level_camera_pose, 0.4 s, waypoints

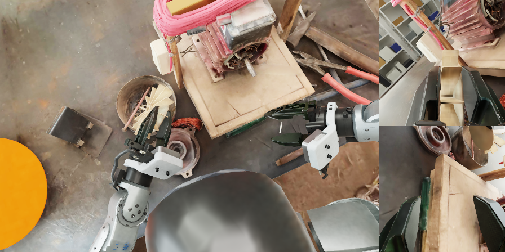R 155 564 106, -84 53 4, -36 -62 70, 50. L -50 550 126, 32 5 95, 77 57 -29, 20. Camera 670, 0 98 19, 100 0 0
R539641276416553504464438570050 L488638281532505595577557471020

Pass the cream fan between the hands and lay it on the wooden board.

R535638278413549505465432565050 L489635278540499592572562469000
